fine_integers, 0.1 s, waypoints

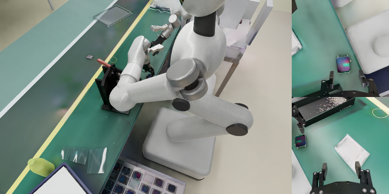R 309 -303 417, 43 63 -64, 83 -56 0, 61. L 263 -121 393, -10 -23 -97, -92 39 0, 54. Camera 1 640 1249, 20 -54 -82, -94 -35 0
30939,-30268,41739,-22463,-11877,-10478,6107,26290,-12123,39302,16105,-24395,2054,5392

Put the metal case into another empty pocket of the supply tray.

31104,-30231,41826,-22486,-11920,-10510,6226,26275,-12069,39153,16120,-24364,2019,5424
